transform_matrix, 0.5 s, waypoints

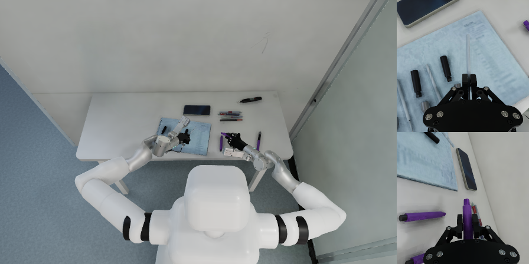R 520 -106 96, 76 57 -31, 51 -21 84, 14. L 531 112 71, 64 -43 -64, -57 -82 -1, 4. Camera -152 49 1179, 54 0 -84, 2 -100 1
right matrix: -0.414 0.507 0.756 0.520 0.791 -0.211 0.575 -0.106 0.451 0.836 -0.313 0.096; gripper: 0.014
left matrix: 0.523 -0.568 0.635 0.531 -0.371 -0.823 -0.431 0.112 0.768 -0.011 -0.641 0.071; gripper: 0.004

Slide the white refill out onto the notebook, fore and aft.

right matrix: 0.082 0.528 0.845 0.516 0.758 -0.584 0.292 -0.143 0.647 0.617 -0.448 0.084; gripper: 0.000
left matrix: 0.633 -0.182 0.752 0.532 -0.119 -0.983 -0.138 0.106 0.765 -0.002 -0.644 0.027; gripper: 0.000
